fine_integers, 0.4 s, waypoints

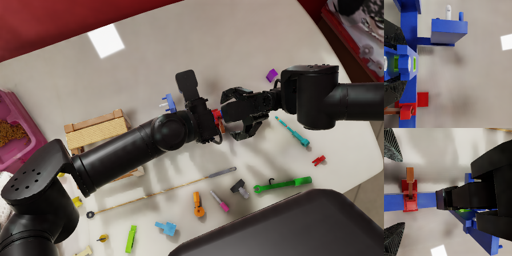R 363 -144 92, 19 41 -89, 98 -5 19, 90. L 385 -50 89, 26 -1 -96, -3 -100 0, 36. Camera 168 29 942, 23 -8 -97, -33 -94 0
36295,-14425,9214,-20684,-20452,-6518,8998,38503,-4973,8945,31053,-492,4182,3597

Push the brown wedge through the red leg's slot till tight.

36405,-13577,7319,-20681,-20399,-6485,9011,38527,-4953,8920,31058,-498,4182,0
